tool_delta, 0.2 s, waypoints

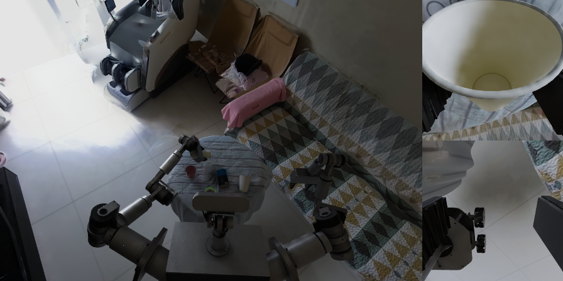R 486 1157 502, -2 100 1, 100 2 -4, 72. L -30 1276 763, 34 91 24, -29 -14 95, 64. Camera 1333, 1 83 56, 100 -2 0

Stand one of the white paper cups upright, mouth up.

R500500500500500500500 L486514476477495586498
